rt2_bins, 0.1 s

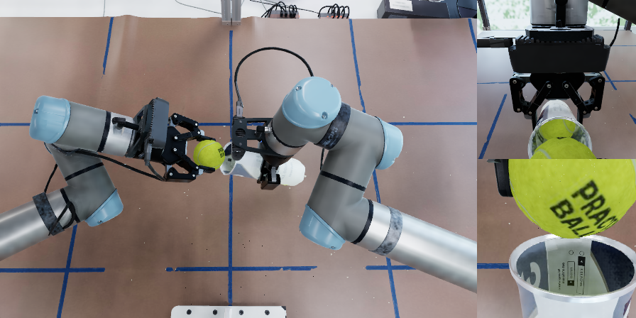R 428 -82 115, 0 18 -98, 100 -2 0, 74. L 429 31 187, -1 -84 -54, -100 1 0, 65. Camera 186 -20 807, 35 -1 -94, -2 -100 1

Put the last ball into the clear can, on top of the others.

0 128 128 128 128 128 128 155 128 128 128 128 128 128 180
